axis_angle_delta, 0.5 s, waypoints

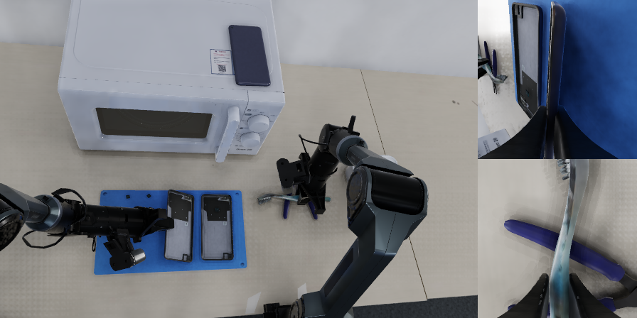R 286 -373 23, -23 2 -97, 97 0 -23, 14. L 221 -42 41, 8 -84 -54, 4 55 -84, 6. Camera -5 -10 867, 41 -22 -88, -8 -98 21

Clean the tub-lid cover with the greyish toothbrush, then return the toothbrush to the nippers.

right position: -0.8 -0.1 -0.6; rotation: -0.30 0.88 0.37 1.4; gripper: 0.0
left position: 0.0 0.0 0.0; rotation: 0.84 0.17 0.51 0.5; gripper: 0.0
